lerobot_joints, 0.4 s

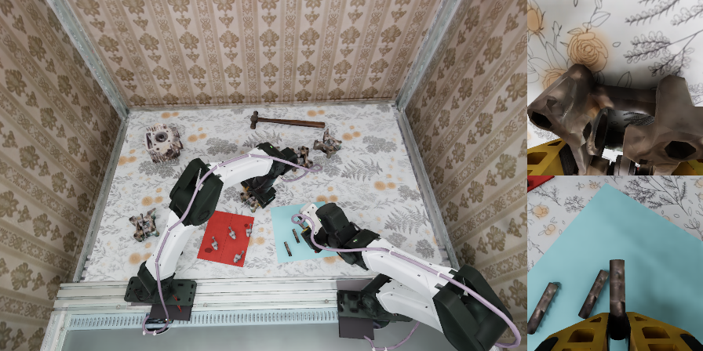R joints 42 61 21 -10 -4 -5, 196 -120 60, 43 46 -78, 73 -68 0, 9. L joints -43 132 105 -72 -14 -2, 320 57 34, 5 29 -96, -67 -70 -25, 54. Camera -152 -30 946, 52 6 -85, 7 -100 -3
{"right_j1.pos": 41.9, "right_j2.pos": 61.5, "right_j3.pos": 20.6, "right_j4.pos": -10.0, "right_j5.pos": -3.6, "right_j6.pos": -4.5, "right_grip.pos": 10, "left_j1.pos": -43.1, "left_j2.pos": 132.0, "left_j3.pos": 104.8, "left_j4.pos": -71.9, "left_j5.pos": -14.4, "left_j6.pos": -2.1, "left_grip.pos": 58}

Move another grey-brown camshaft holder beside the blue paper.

{"right_j1.pos": 41.9, "right_j2.pos": 61.5, "right_j3.pos": 20.6, "right_j4.pos": -10.0, "right_j5.pos": -3.6, "right_j6.pos": -4.5, "right_grip.pos": 0, "left_j1.pos": -42.6, "left_j2.pos": 132.3, "left_j3.pos": 105.0, "left_j4.pos": -73.6, "left_j5.pos": -15.4, "left_j6.pos": -2.0, "left_grip.pos": 79}
